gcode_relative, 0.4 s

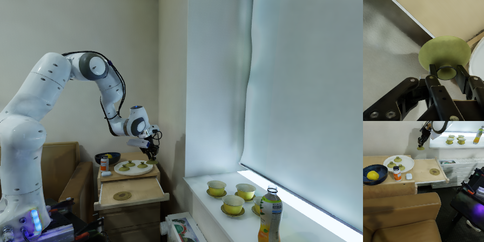R 678 92 167, 36 7 -93, -16 99 1, 28. Camera -204 -847 558, 77 62 -13, 62 -78 -1

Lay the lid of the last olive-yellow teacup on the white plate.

G91 G1 X4.6 Y102.9 Z-31.3 A0.1 B0.1 C6.5 S0.0
